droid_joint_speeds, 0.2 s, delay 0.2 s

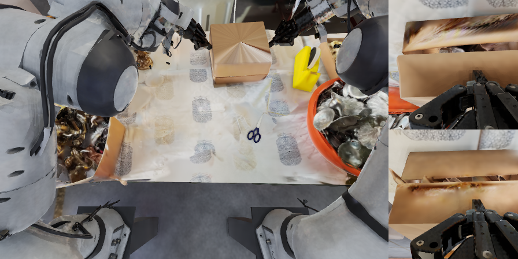R joints -5 46 -13 -75 48 103 -128, 714 -326 135, 0 61 -79, -100 -4 -3, 0. L joints -27 46 12 -81 -66 125 108, 703 -64 132, 5 -70 -71, 100 4 4, 1. Camera 70 0 701, 40 0 -92, 0 -100 1

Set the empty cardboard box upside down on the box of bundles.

[0.00, 0.03, 0.01, 0.00, 0.01, 0.03, -0.02, 1.00, 0.01, 0.03, -0.01, 0.00, -0.01, 0.02, 0.02, 1.00]
